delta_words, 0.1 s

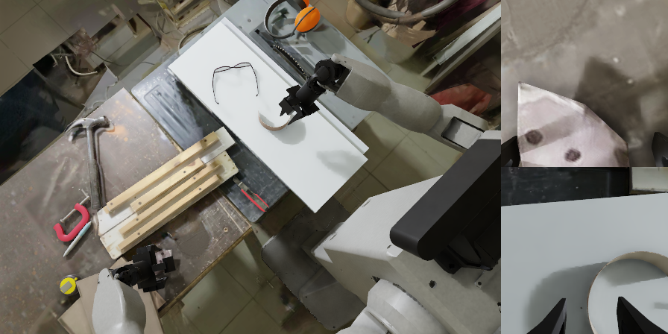R 117 1021 361, -48 79 -37, -62 -1 79, 35. L -289 1139 -98, 34 93 12, 25 3 -97, 89. Camera 1152, 0 98 19, 100 0 0

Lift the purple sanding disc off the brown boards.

R up 2 near 2 tipaway 0 open 2 L left 1 down 1 away 5 tipaway 1 ccw 1 tipleft 1 close 41
